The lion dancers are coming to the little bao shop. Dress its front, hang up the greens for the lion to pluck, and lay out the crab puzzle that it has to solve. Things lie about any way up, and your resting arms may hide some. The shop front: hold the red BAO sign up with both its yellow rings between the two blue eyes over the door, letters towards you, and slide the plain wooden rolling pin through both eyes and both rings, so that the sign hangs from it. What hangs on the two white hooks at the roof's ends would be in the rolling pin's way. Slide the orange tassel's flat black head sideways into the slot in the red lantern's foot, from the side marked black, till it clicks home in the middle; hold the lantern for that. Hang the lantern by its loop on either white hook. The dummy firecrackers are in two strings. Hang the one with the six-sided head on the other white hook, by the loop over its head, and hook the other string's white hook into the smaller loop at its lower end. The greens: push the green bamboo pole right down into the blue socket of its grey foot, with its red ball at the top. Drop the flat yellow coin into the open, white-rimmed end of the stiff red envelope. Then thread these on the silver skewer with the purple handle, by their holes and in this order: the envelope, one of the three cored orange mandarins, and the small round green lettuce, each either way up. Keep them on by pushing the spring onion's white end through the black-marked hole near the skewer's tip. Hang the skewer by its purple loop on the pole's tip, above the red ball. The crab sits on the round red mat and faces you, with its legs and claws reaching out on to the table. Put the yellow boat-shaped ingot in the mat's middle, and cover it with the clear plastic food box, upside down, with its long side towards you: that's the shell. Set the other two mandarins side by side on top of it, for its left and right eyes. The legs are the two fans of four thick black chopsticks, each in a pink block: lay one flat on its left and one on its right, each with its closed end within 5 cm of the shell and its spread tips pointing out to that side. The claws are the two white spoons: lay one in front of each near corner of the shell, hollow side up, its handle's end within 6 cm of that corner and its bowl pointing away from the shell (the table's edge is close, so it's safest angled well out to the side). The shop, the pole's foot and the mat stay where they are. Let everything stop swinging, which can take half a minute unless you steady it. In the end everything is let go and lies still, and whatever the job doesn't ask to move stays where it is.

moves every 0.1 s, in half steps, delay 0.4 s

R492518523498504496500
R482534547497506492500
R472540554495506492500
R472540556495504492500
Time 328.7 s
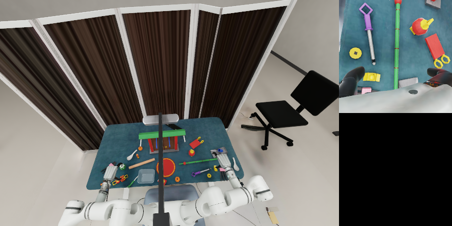C547 R582769364459585532486460591096e609694292 L391770344549580534495464593096e372696272

R472538558493504491500
R474536558493504489500
R473532560493502489500
R473532562493502487500
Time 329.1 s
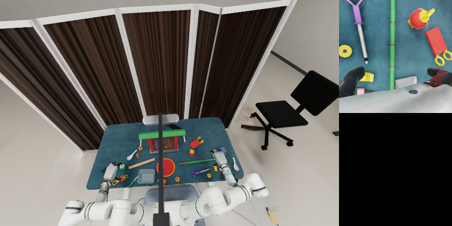C547 R580776373466589531487463592096e607698296 L391770344549580534495464593096e372696272

R473528562495502488500
R471528562493500487500
R471526564491498487500
R471522566491498487500
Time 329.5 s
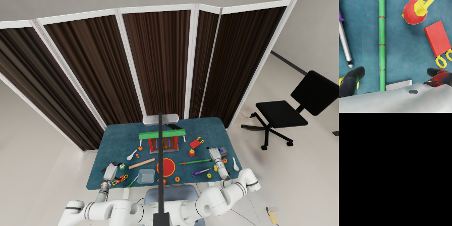C547 R575784386477594527486470594096e602703306 L391770344549580534495464593096e372696272

R469522564491496485500
R465524562491494483500
R463524561491494483500
R456526555491494483500
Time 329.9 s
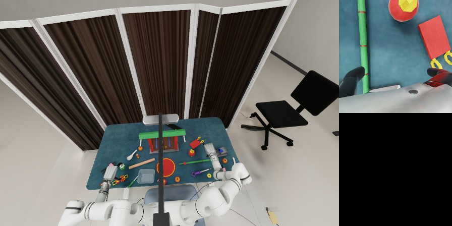C547 R570789399486597521483477596096e595705315 L391770344549580534495464593096e372696272

R450526550491492483500
R451526542491490485500
R470518528493494489500
R474514520495496490500
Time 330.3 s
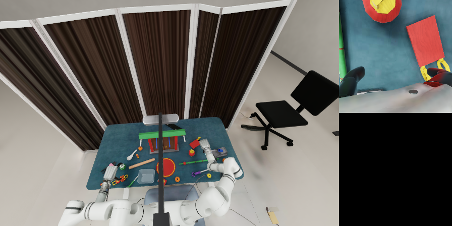C547 R565793410497599515478484596096e587707323 L391770344549580534495464593096e372696272

R473514516495494490500
R469514514497494492500
R479512512496496494500
R481510509496496496500
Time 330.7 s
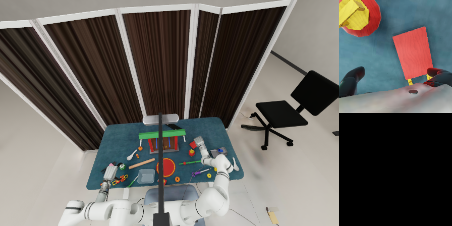C547 R558797417506599510472492596096e577709330 L391770344549580534495464593096e372696272

R485506507496496496500
R487506507498498496500
R489506507498498496500
R488508505498496496500
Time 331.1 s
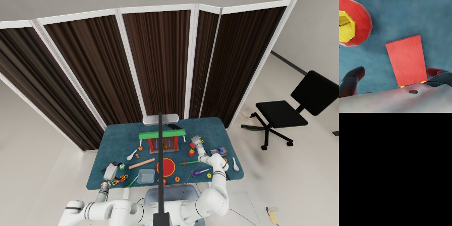C547 R553799420511599508468496595096e571710332 L391770344549580534495464593096e372696272

R488506505
R492504503
R496502502
hold
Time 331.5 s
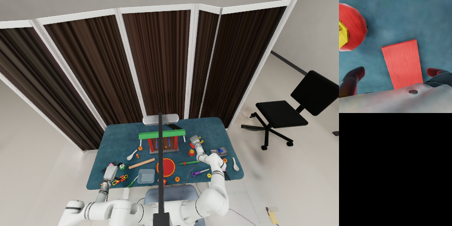C547 R550800422514599507466498594096e568711333 L391770344549580534495464593096e372696272

hold
hold
R500518500498500498500
R500530500
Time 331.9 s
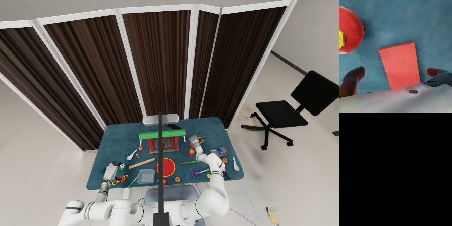C547 R549801422515599507466499594096e567712333 L391770344549580534495464593096e372696272

R500534496
R502528498
R504516498
R504512498
R504514500500498500500
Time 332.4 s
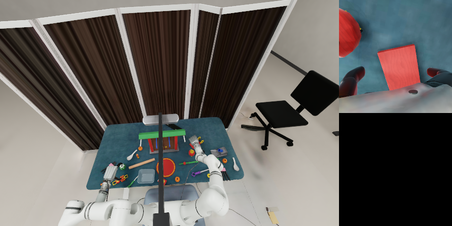C547 R549804422515599506466499594096e564715333 L391770344549580534495464593096e372696272

R504516498
R504516498
R502516498
R502514498
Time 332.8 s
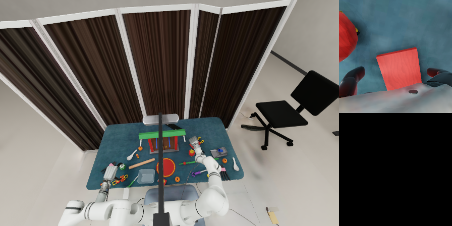C547 R549807422515599506466499594096e562719331 L391770344549580534495464593096e372696272

R502508498
hold
hold
hold
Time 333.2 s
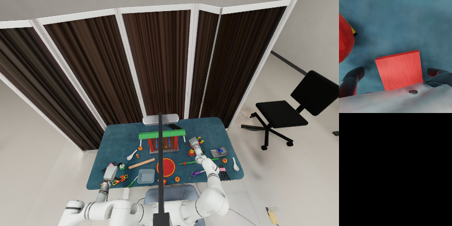C547 R549810422515599506465499594096e560722330 L391770344549580534495464593096e372696272

R500500500500500500460
R500500500500500500460
R500500500498500500460
R500500500500500500460
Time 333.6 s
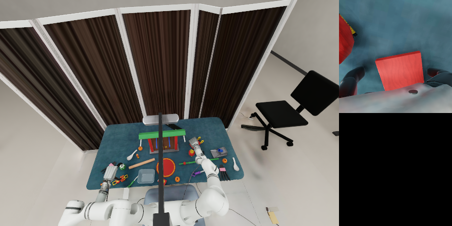C547 R550811422515599506465500594096e559723329 L391770344549580534495464593096e372696272

R500500500500500500460
R500500500500500500460
R500488500
R500474500
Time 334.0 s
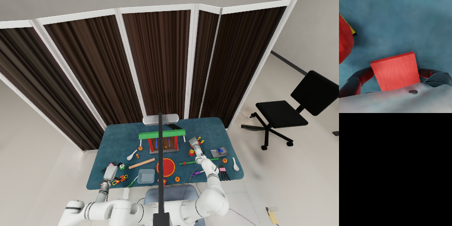C547 R550811422515599506465500594069e559723329 L391770344549580534495464593096e372696272

R500450502
R500434504
R500454504
R498480506
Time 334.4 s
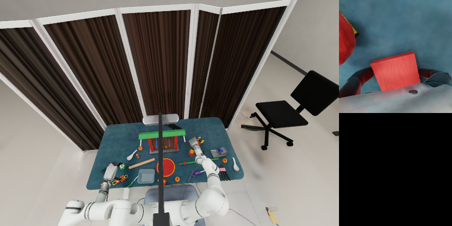C547 R549810422516598506464501593069e561721330 L391770344549580534495464593096e372696272

hold
hold
hold
hold
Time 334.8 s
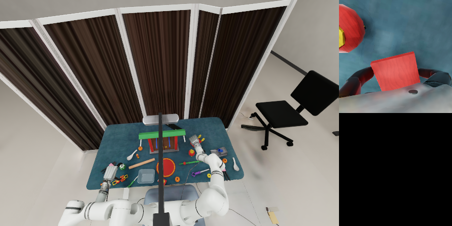C547 R550801422515599506465500594069e567712333 L391770344549580534495464593096e372696272

L506520521495504510474
L515540543491508519474
L519540548491508517490
L522540548491510517500
L524544550490512521500
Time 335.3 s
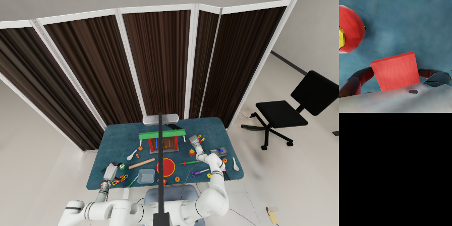C547 R549801422515599506465500594069e567712333 L391771344548581533496464593090e373696272

L525536542493510518500
L527534540491510517500
L533540545488512521500
L531528536493512516500
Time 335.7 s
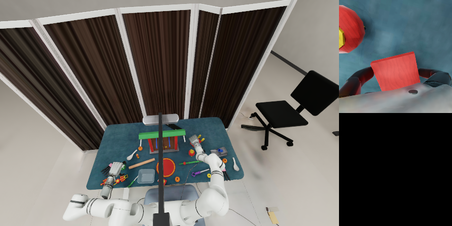C547 R549801422515599506465500594069e567712333 L394779353538589524507471595070e374698280

L536530533493512516500
L537536539490516521500
L536524531491512513500
L532520524493512514500
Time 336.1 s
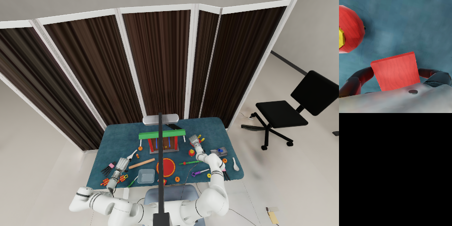C547 R549801422515599506465500594069e567712333 L400786361526595516518479596070e376699288

L534522523493514514500
L538522523493514514500
L521514514495508510500
L519510509496506506500
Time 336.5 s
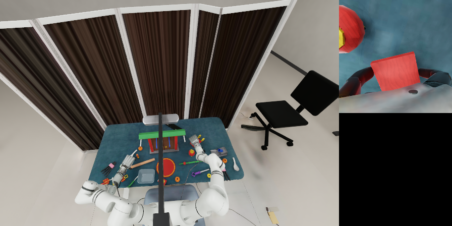C547 R549801422515599506465500594069e567712333 L406792367515598509529487595070e379700296

L519508509498508506500
L521508510498508506500
L516508507498506506500
L514508505496504506500
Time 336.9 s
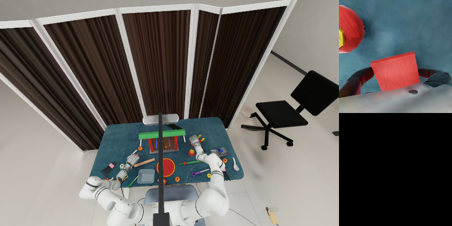C547 R549801422515599506465500594069e567712333 L411796371507600503538494592070e382701302

L512508505498504504500
L514506505498504504500
L514506505498506504500
L512504505
